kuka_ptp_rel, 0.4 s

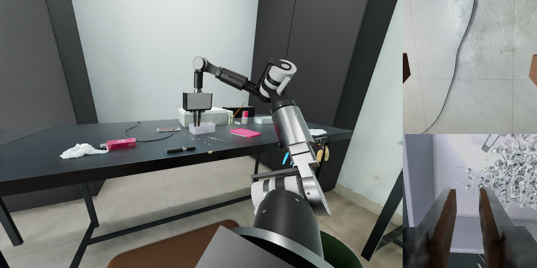R joints 60 55 -43 -56 127 111 38, 513 -612 46, 6 -2 -100, -47 -88 -1, 14. L joints -44 39 4 -116 -113 100 -24, 492 470 -85, 28 4 -96, -64 -74 -21, 74. Torso joints 135. Base. Head -56 17. Camera 96 -35 208, 53 -79 -29, -83 -56 0

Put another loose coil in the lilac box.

R: PTP_REL {A1 -0.19, A2 4.48, A3 1.33, A4 6.98, A5 1.09, A6 4.30, A7 -1.60}
R: GRIP(28.3)
SET_base({forward 0.0, left 0.0, turn_left 0.05})
